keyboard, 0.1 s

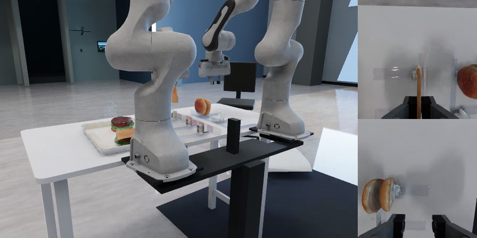R 202 169 1461, 9 99 -11, 84 -2 54, 32. L -33 179 1323, 13 99 -1, 85 -10 52, 5. Camera 349, 0 25 97, 100 0 0

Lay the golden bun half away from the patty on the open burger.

R> a12 f5 s8 x1 L> a21 f2 s16 i2 l4 x3
